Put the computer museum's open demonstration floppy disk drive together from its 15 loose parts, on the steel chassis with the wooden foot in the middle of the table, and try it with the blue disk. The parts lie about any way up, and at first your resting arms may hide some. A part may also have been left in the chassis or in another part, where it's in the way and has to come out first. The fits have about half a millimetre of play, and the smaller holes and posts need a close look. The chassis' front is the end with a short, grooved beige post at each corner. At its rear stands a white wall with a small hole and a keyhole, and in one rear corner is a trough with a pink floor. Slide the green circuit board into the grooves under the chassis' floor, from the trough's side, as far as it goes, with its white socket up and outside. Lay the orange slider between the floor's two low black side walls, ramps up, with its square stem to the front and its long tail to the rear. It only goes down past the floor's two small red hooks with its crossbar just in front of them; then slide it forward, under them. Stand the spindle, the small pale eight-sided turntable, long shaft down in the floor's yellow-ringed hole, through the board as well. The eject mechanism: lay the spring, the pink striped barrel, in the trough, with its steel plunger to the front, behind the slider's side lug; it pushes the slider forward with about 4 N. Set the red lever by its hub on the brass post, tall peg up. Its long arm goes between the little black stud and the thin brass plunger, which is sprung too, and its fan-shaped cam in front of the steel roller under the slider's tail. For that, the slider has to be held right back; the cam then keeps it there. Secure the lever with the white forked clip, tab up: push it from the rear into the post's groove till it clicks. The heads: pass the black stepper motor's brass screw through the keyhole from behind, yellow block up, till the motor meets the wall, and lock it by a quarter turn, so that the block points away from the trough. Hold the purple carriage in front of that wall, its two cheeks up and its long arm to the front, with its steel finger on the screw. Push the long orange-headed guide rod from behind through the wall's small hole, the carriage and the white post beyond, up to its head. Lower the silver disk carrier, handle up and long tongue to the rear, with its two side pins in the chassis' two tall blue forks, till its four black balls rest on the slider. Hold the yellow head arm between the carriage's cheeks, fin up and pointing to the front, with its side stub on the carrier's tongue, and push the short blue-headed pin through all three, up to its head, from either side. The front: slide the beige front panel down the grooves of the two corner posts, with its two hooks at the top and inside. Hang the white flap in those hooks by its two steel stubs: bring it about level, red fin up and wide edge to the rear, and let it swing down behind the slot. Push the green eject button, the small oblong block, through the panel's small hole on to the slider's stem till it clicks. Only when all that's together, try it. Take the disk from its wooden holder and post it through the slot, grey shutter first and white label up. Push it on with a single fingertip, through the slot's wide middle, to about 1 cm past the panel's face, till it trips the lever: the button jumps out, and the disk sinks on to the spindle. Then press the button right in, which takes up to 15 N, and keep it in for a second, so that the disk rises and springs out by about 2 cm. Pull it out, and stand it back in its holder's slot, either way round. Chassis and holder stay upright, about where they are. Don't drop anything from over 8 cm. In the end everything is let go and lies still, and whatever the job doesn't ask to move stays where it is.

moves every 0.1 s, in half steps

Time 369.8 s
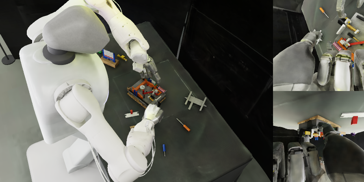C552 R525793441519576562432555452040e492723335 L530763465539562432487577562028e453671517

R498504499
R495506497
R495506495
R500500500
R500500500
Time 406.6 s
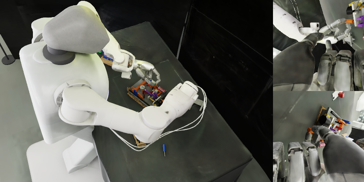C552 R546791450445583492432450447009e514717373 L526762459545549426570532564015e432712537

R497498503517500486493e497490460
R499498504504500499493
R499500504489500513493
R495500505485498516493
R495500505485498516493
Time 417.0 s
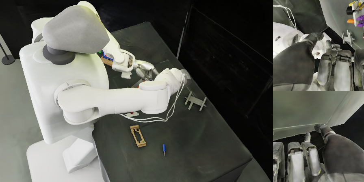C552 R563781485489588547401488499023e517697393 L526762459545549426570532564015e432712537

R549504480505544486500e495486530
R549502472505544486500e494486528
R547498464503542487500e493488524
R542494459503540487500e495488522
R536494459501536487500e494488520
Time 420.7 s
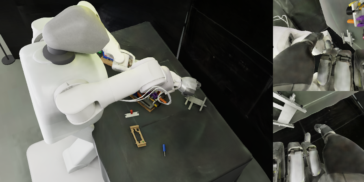C552 R580777469533584544416504555023e512685408 L526762459545549426570532564015e432712537

R500518502e484502537
R503510503e484502530
R503504505e490502519
Re496502507
hold
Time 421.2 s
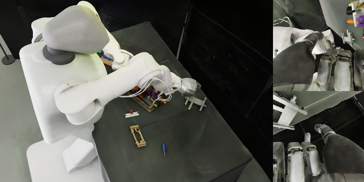C552 R580780469533584544416504554023e509686415 L526762459545549426570532564015e432712537

hold
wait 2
R500518500
R500534500
R500522498
R500504500
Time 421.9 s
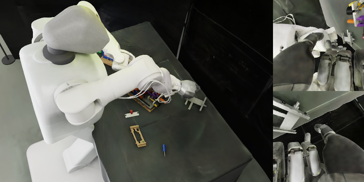C552 R580784469532584544416504554023e509689415 L526762459545549426570532564015e432712537

hold
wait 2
R500476498
R500454498
R502452500
R500460500
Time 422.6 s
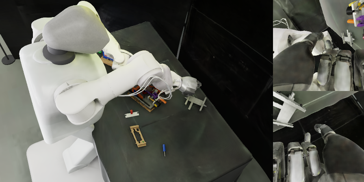C552 R580777469533584544416504554023e508683414 L526762459545549426570532564015e432712537

R500478500
R500494500
Re504504493
Re504504493
hold
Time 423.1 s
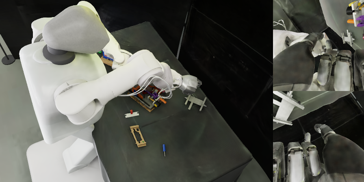C552 R580774469533584544416504554023e508681413 L526762459545549426570532564015e432712537

hold
hold
hold
hold
R502512500e501512504
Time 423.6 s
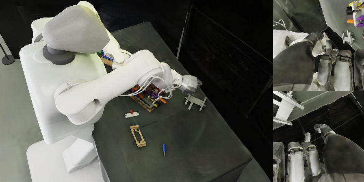C552 R580774469533584544416504554023e509681413 L526762459545549426570532564015e432712537

R502534500e500530510
R499538502e501532512
R498518500e499516506
hold
hold
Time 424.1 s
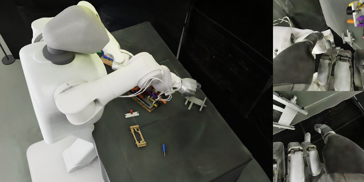C552 R580780469533584544416504554023e509686415 L526762459545549426570532564015e432712537

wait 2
R500518502
R500534502
R498524499
R500506500
hold
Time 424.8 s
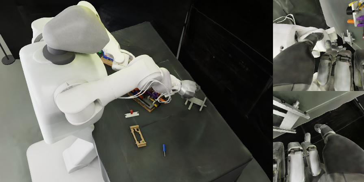C552 R580784469533584544416504554023e509689415 L526762459545549426570532564015e432712537

hold
hold
R500478498
R500454498
R502450500
R500458500
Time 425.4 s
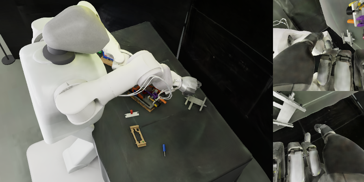C552 R580776469533584544416504554023e508683414 L526762459545549426570532564015e432712537

R500478500
R500496500e504500491
Re504504493
hold
hold
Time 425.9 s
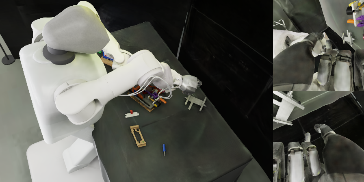C552 R580774469533584544416504554023e509681413 L526762459545549426570532564015e432712537

hold
hold
hold
R502510500e501512504
R502534500e500530510
R498538500e500534510
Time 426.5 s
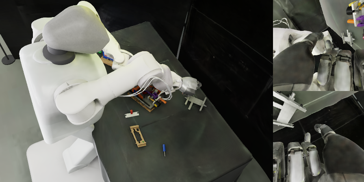C552 R580777469533584544416504554023e509683414 L526762459545549426570532564015e432712537

R498520500e499516506
hold
hold
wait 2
R500516502
R500534502
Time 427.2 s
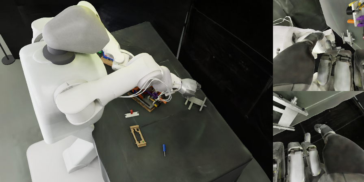C552 R580782469533584544416504554023e509687415 L526762459545549426570532564015e432712537

R498524499
R498506499
hold
hold
L490500511486494511500
L483498523470488521500
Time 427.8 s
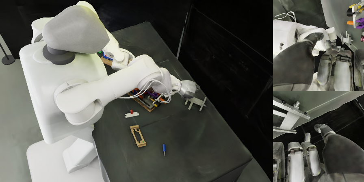C552 R580784469533584544416504554023e509689416 L525761460545547424568537563015e430712538

L479500534461484528509
L476500538456482531509
L475500541454482531509
L474500539454482533506
L474498539454482533508e458492514
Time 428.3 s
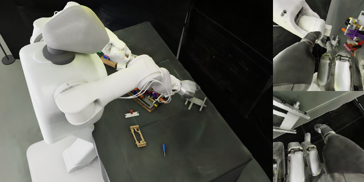C552 R580784469533584544416504554023e509689416 L518761471548524416537581545028e416715542

L474498539454482533506e460488513
L477498540456482531507
L474500539454482533505
L475500541454482533506
L475498541454482531505
